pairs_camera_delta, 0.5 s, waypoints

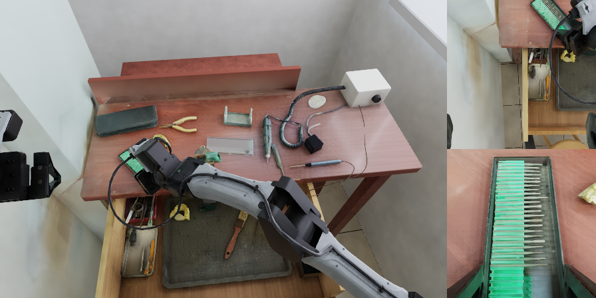R -215 67 830, -54 0 84, 69 -58 44, 59. L -329 53 469, -4 16 99, 99 -9 6, 98. Camera 727, 0 -59 -81

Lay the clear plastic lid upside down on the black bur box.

R: position x=+1 y=-2 z=-3 rotation rx=-0.1 ry=+0.0 rz=-0.2 grip=+14 | L: position x=+0 y=+0 z=+0
